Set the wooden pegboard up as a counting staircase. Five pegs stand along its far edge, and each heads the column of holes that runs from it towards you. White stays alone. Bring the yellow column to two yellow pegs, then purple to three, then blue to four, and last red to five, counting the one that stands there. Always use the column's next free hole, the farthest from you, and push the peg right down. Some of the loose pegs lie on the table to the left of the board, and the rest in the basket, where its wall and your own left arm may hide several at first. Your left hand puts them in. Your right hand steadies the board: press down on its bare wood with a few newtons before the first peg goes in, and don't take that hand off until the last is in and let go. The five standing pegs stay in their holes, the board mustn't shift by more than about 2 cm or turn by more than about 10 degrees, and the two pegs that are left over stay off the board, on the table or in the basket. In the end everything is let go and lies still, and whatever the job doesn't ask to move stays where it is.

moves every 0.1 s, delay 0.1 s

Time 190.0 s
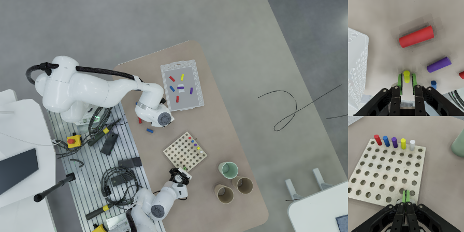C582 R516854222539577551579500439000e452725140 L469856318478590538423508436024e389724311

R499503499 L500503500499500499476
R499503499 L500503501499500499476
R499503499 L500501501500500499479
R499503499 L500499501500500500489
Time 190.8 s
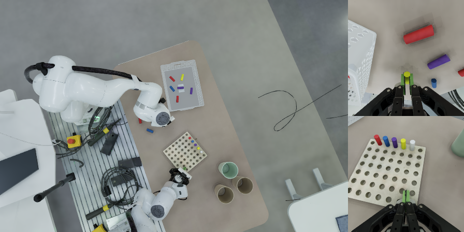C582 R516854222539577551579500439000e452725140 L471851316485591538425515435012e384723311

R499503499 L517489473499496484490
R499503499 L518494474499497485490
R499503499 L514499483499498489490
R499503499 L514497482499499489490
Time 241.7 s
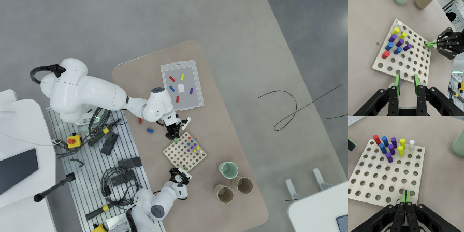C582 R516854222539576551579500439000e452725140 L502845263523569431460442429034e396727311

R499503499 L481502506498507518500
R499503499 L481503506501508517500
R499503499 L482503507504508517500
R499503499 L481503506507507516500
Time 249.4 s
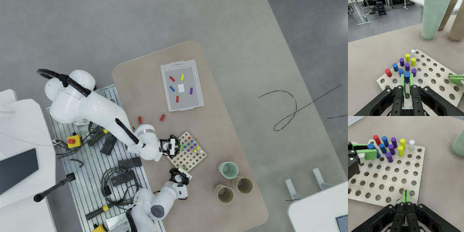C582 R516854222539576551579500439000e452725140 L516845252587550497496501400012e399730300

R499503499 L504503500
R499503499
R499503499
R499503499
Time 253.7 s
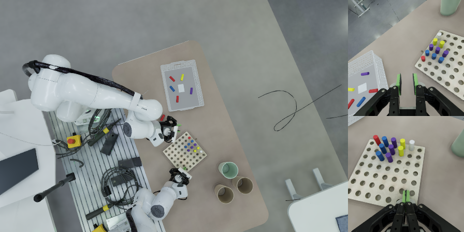C582 R516854222539576551579500439000e452725140 L507831279569572509483528406029e379722312

R499503499 L495494537507501509500
R499503499 L496494523504501505500
R499503499 L495499519504501506500
R499503499 L496501527506501508500
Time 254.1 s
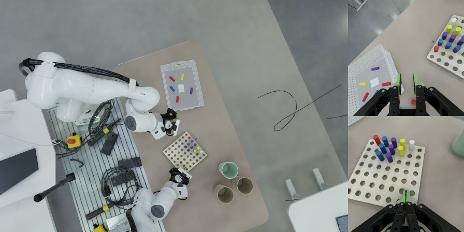C582 R516854222539576551579500439000e452725140 L506830291561578515478535409029e375722315

R499503499 L496499534506501509500
R499503499 L495499533505502510500
R499503499 L495502531506501511500
R499503499 L497502527505501510500
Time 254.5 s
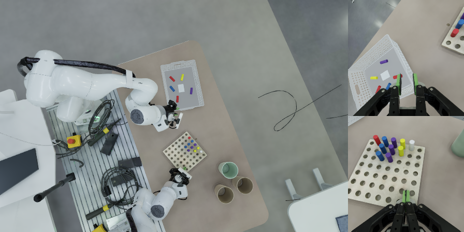C582 R516854222539576551579500439000e452725140 L504832306548585522471540413029e375722316

R499503499 L498503526504501510500
R499503499 L496507529504501513500
R499503499 L498505524503501510500
R499503499 L499506521502501511500
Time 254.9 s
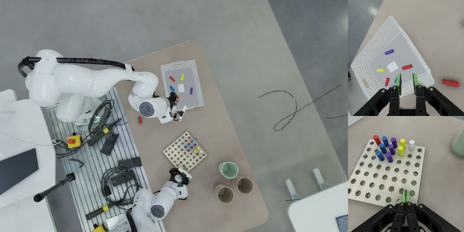C582 R516854222539576551579500439000e452725140 L502834318535590528464540416029e378722317

R499503499 L497511525502502514500
R499503499 L500507520501501510500
R499503499 L501508515500501510500
R499503499 L495514517500502514500
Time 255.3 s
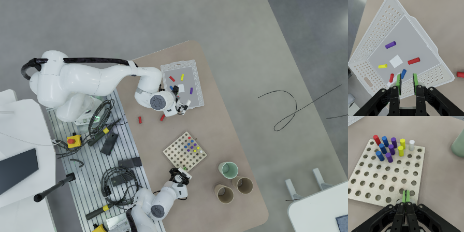C582 R516854222539576551579500439000e452725140 L501838326522593529457536417029e383723316

R499503499 L499518523499502517500
R499503499 L502517519498503516500
R499503499 L500508508498502510500
R499503499 L500505507498502508500
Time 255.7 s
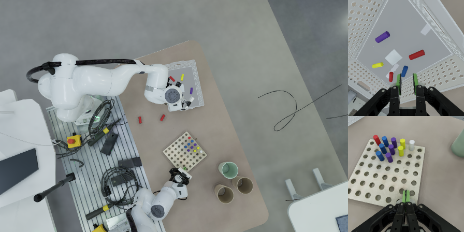C582 R516854222539576551579500439000e452725140 L500846335500596528447524419029e395726314

R499503499 L497506509497503510500
R499503499 L500508510497502510500
R499503499 L503506507497502509500
R499503499 L499504503497502509500
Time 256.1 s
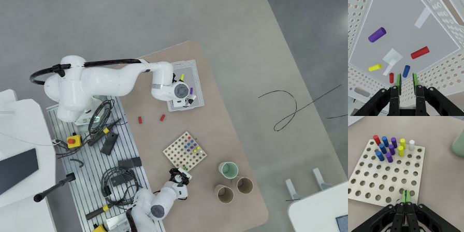C582 R516854222539576551579500439000e452725140 L498849338487596525441513420029e402729313

R499503499 L500503504497502508500
R499503499 L502504503498502506500
R499503499 L500505501498502506500
R499503499 L500504501498502507500
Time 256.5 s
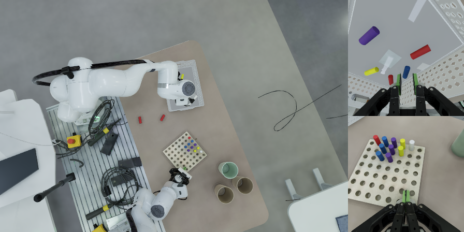C582 R516854222539576551579500439000e452725140 L498851340478595523438505422029e407732313

R499503499 L501503500498502506500
R499503499 L502501499498501502500
R499503499 L501499498
R499503499 L500497499
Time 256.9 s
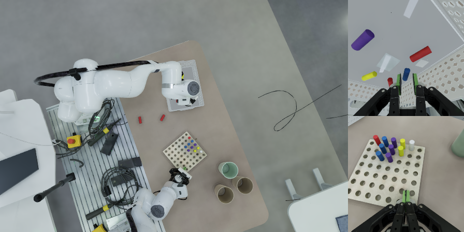C582 R516854222539576551579500439000e452725140 L498853340473594522437500423029e411734312

R499503499 L500498499
R499503499
R499503499
R499503499
R499503499
R499503499
R499503499
R499503499 L500505501
R499503499 L499510502
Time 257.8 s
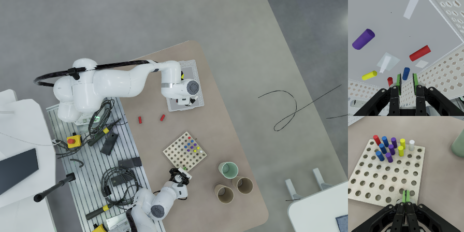C582 R516854222539576551579500439000e452725140 L498853340473594521436499423029e411734312

R499503499 L499511502
R499503499 L500508501
R499503499 L501503501
R499503499 L501502501
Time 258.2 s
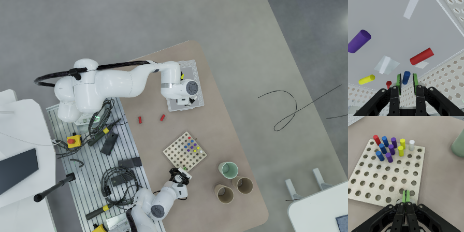C582 R516854222539576551579500439000e452725140 L497856340473594521436499423029e411735312

R499503499 L501502500501499500471
R499503499 L501502500501499500471
R499503499 L501500500500500500475
R499503499 L501499501500500500485
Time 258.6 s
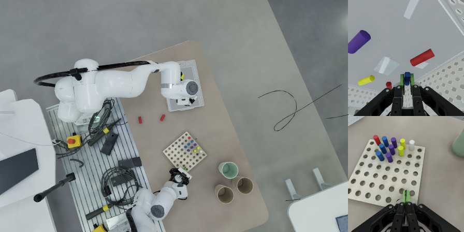C582 R516854222539576551579500439000e452725140 L498857340473594521437500423013e411735312

R499503499 L501490499500500500488
R499503499 L502482497500500500488
R499503499 L503468495497500499488
R499503499 L504463495493500499490
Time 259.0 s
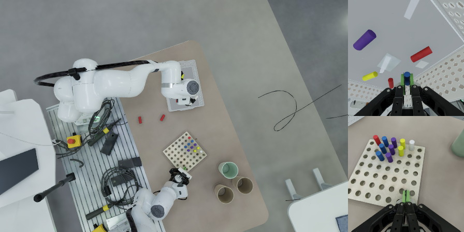C582 R516854222539576551579500439000e452725140 L499850339474594520437499423013e409733313

R499503499 L504464489487499497490
R499503499 L504469483483499495490
R499503499 L502477474482499495490
R499503499 L500482469483498495490
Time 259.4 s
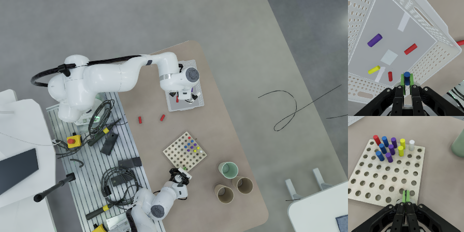C582 R516854222539576551579500439000e452725140 L501836333481598498437486423012e403730315

R499503499 L500492478489499497490
R499503499 L501494478489499497490
R499503499 L502493471486498496490
R499503499 L501494477489499496490
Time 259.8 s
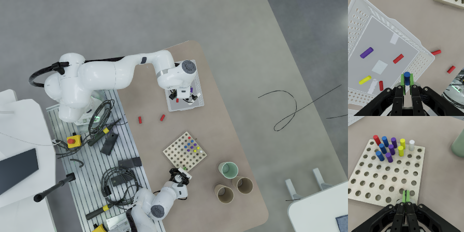C582 R516854222539576551579500439000e452725140 L502833323485597482438477425012e400728316

R499503499 L500496478489498496490
R499503499 L502497470486497495490
R499503499 L501497476489498496490
R499503499 L500498477490498496490
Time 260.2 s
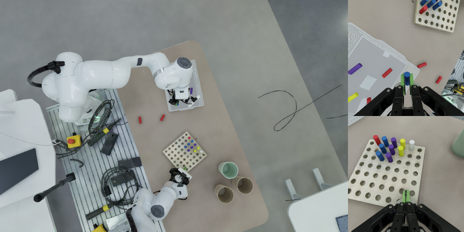C582 R516854222539576551579500439000e452725140 L503831311493593463438467429012e397727316

R499503499 L501497470486496495490
R499503499 L501500476489497496490
R499503499 L500500477490497496490
R499503499 L502497470487496495490
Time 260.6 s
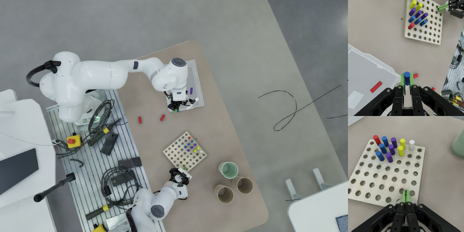C582 R516854222539576551579500439000e452725140 L503830301500585448440458432012e394726316

R499503499 L501500476490497495490
R499503499 L501502478490496495490
R499503499 L502499470487494494490
R499503499 L500501476491496495490
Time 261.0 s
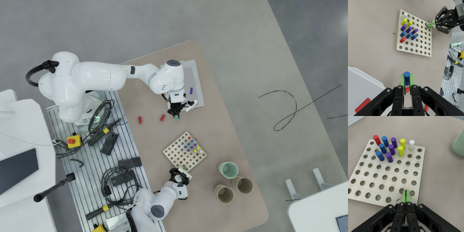C582 R516854222539576551579500439000e452725140 L505829289510574433440451437012e393726316

R499503499 L500502476492495494490
R499503499 L504498470488493492490
R499503499 L500503476491495494490
R499503499 L500505477493494494490
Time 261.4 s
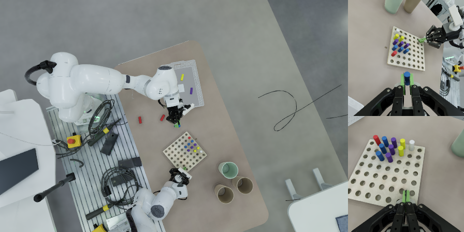C582 R516854222539576551579500439000e452725140 L505831278521564426440448438012e391725315

R499503499 L504500472491492491490
R499503499 L500505476494493492490
R499503499 L500507476497493491490
R499503499 L505502474496491487490
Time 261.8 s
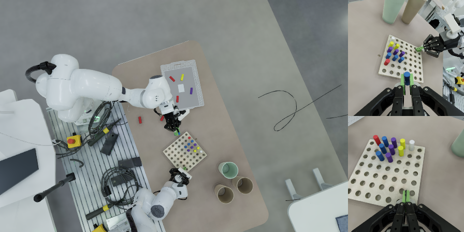C582 R516854222539576551579500439000e452725140 L507831269536553423440450437012e390725313

R499503499 L499507478498493491490
R499503499 L499510479502493491490
R499503499 L506506481502492486490
R499503499 L502515472505492484490
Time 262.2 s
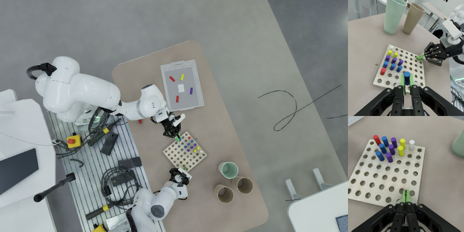C582 R516854222539576551579500439000e452725140 L508834259553545428440461431012e390725310

R499503499 L502516474507493485490
R499503499 L506506489504495490490
R499503499 L505507492505497491490
R499503499 L506508493507498489490
